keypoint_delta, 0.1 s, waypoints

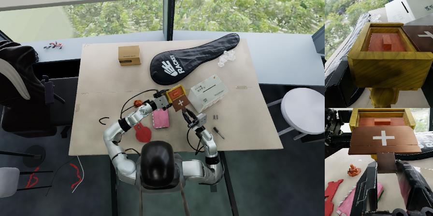R 116 879 289, -60 -2 80, 77 26 58, 22. L 37 849 364, 78 25 57, 45 41 -80, 62. Camera 1039, 0 94 33, 100 0 0

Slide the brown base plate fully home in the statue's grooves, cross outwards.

R496498506519504513485493488 L499500501484482530521516465
